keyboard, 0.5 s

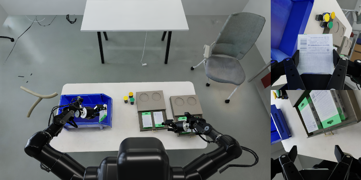R 233 1134 330, -71 69 17, 62 72 -32, 80. L -218 1056 416, 60 72 34, 63 -69 35, 69. Camera 1275, 1 87 49, 100 -1 0

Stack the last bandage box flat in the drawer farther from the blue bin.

R> a41 r29 s5 k3 e3 j8 L> d56 r5 s16 k3 q3 l9 x4
